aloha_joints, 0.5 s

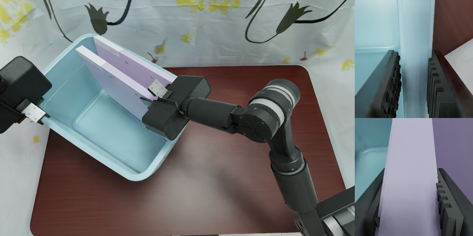R joints 137 -98 -117 -88 32 78 -11, 521 73 245, 50 65 -58, 80 -61 0, 20. L joints -57 106 -106 111 -8 33 108, 481 339 227, 0 0 -100, -82 57 0, 14. Camera 274 17 693, 39 -3 -92, -2 -100 2
[-0.992, 1.858, -1.848, 1.932, -0.136, 0.582, 1.893, 0.18, 2.393, -1.702, -2.044, -1.534, 0.564, 1.367, -0.199, 0.25]

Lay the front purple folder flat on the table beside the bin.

[-0.992, 1.858, -1.848, 1.932, -0.136, 0.582, 1.894, 0.00, 2.547, -1.742, -1.972, -1.644, 0.585, 1.558, -0.074, 0.00]
